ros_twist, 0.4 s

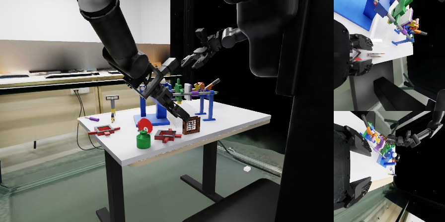R 519 -88 228, -3 85 -52, 100 5 1, 76. L 209 187 70, -8 -70 -70, -99 12 -1, 33. Camera -407 690 313, 79 -55 -26, -57 -82 0

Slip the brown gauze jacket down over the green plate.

right_twist: {linear: {x: 0.000, y: 0.000, z: 0.000}, angular: {x: 0.00, y: 0.00, z: 0.00}}
right_gripper: {position: 0.076}
left_twist: {linear: {x: -0.001, y: -0.018, z: -0.019}, angular: {x: 0.00, y: 0.00, z: 0.00}}
left_gripper: {position: 0.034}
